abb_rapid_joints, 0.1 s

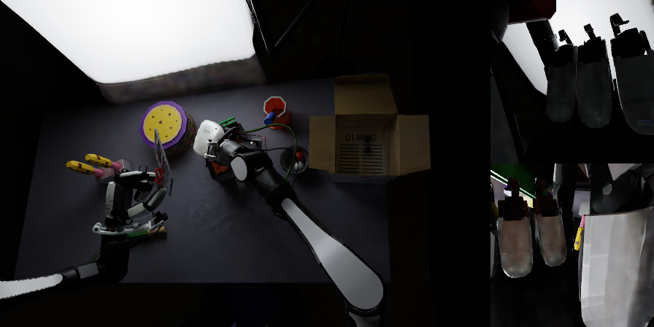R joints -17 -83 86 -133 19 49, 524 -33 81, -29 22 -93, -61 -79 0, 17, tips 40 93 67, 43 50 71, 22 73 5, 37 71 -9, 48 71 -25. L joints 57 -60 44 -43 -85 17, 421 95 215, 25 -78 57, 94 35 7, 17, tips 44 -92 69, 44 -48 71, 22 -72 11, 34 -72 -3, 47 -70 -18. Camera 312 -245 867, 22 19 -96, 0 -98 -20
T_ROB_R: MoveAbsJ [-16.6,-82.7,85.7,-133.0,19.1,49.5], vmax, fine, tool0;
T_ROB_R: g_MoveTo 17.3;
T_ROB_R: Set_thumb [40.0,93.4,66.7];
T_ROB_R: Set_index [42.7,50.3,70.8];
T_ROB_R: Set_middle [22.1,73.5,4.7];
T_ROB_R: Set_ring [36.7,71.3,-9.0];
T_ROB_R: Set_little [48.2,70.6,-25.4];
T_ROB_L: MoveAbsJ [56.5,-59.6,43.6,-42.5,-85.0,16.6], vmax, fine, tool0;
T_ROB_L: g_MoveTo 16.7;
T_ROB_L: Set_thumb [44.3,-91.6,68.6];
T_ROB_L: Set_index [44.2,-47.6,71.2];
T_ROB_L: Set_middle [22.0,-72.3,10.9];
T_ROB_L: Set_ring [34.4,-71.7,-3.3];
T_ROB_L: Set_little [47.1,-70.2,-18.1];

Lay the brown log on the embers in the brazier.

T_ROB_R: MoveAbsJ [-16.6,-82.6,86.0,-133.6,18.3,49.8], vmax, fine, tool0;
T_ROB_R: g_MoveTo 0.0;
T_ROB_R: Set_thumb [40.0,93.5,66.7];
T_ROB_R: Set_index [42.7,50.2,70.8];
T_ROB_R: Set_ring [36.7,71.3,-9.1];
T_ROB_L: g_MoveTo 0.0;
T_ROB_L: Set_thumb [44.4,-91.8,68.5];
T_ROB_L: Set_index [44.2,-47.8,71.2];
T_ROB_L: Set_little [47.0,-70.2,-18.1];
